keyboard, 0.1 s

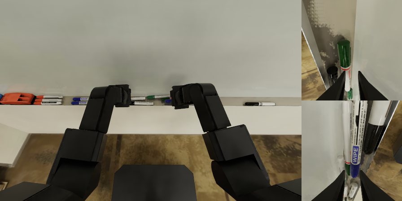R 110 576 336, -24 89 39, 11 42 -90, 25. L -115 588 359, 16 86 49, -3 -49 87, 22. Base. Camera 622, 0 87 50, 100 0 0

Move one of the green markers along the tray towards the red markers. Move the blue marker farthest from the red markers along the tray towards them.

R> f5 x1 L> d1 f5 x1
